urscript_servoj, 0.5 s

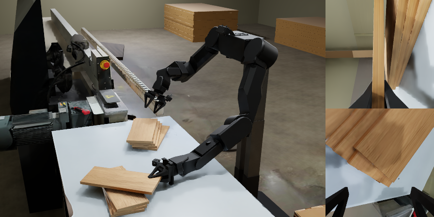R joints -23 44 33 -110 18 63 28, 411 -218 105, 54 25 -80, 73 34 60, 82. L joints 31 -20 -12 33 -64 23 -5, 629 427 58, 96 28 -3, -3 0 -100, 11. Camera 1046 1679 835, -33 -88 -34, -94 35 0
servoj([-0.3996, 0.7658, 0.5698, -1.9131, 0.3111, 1.0917, 0.4808]) # right
rq_move(45) # right
servoj([0.5431, -0.3509, -0.2093, 0.5839, -1.1234, 0.4035, -0.0946]) # left
rq_move(227) # left

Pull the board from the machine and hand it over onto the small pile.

servoj([-0.4005, 0.7658, 0.5695, -1.9131, 0.3111, 1.0923, 0.4808]) # right
rq_move(43) # right
servoj([0.5757, -0.3407, -0.2088, 0.4988, -1.1246, 0.4381, -0.0780]) # left
rq_move(255) # left
